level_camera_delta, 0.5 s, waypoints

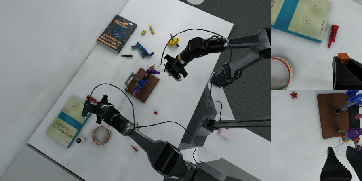R 172 691 286, -31 95 -6, -73 -20 66, 30. L -203 750 107, -45 85 27, 25 -17 95, 14. Camera 876, 0 97 26, 100 0 0

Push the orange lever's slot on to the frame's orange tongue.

R584520428491526503495 L621470514529466446486
